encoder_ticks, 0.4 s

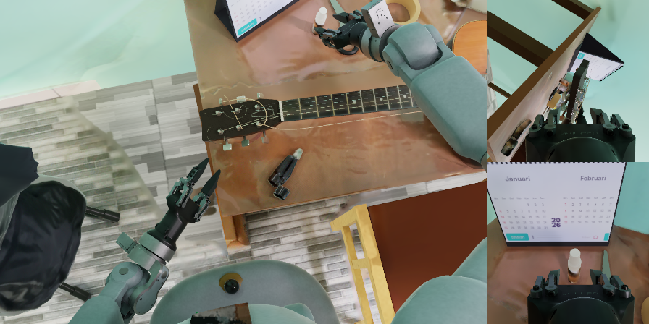R joints -28 41 -31 66 55 -23 -12, 631 -334 73, 61 28 -74, 41 -91 0, 50. L joints 81 -64 10 -77 -128 22 30, 364 -19 78, 70 -71 -5, 41 34 85, 50. Camera 133 -38 1245, 19 -4 -98, -21 -98 0
1729,2510,1693,2800,2672,1784,1907,50,2964,1325,2165,1166,593,2297,2387,50

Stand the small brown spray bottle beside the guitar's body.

1747,2570,1678,2711,2650,1808,1888,47,2964,1325,2165,1166,593,2297,2387,51
